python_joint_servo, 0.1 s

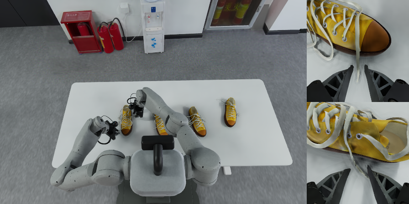R joints -29 -105 21 -25 -13 12 70, 454 164 20, -12 34 -93, 94 33 0, 38. L joints 106 -31 -86 -108 -1 35 -60, 319 281 26, 17 -33 -93, -89 -45 0, 26. Camera -129 1 1268, 49 2 -87, -1 -100 -2
right.servo_j([-0.499, -1.833, 0.374, -0.443, -0.222, 0.215, 1.224])
right.gripper.move(0.038)
left.servo_j([1.842, -0.537, -1.501, -1.879, -0.010, 0.616, -1.055])
left.gripper.move(0.026)

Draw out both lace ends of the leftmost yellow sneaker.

right.servo_j([-0.502, -1.842, 0.373, -0.423, -0.222, 0.206, 1.216])
right.gripper.move(0.037)
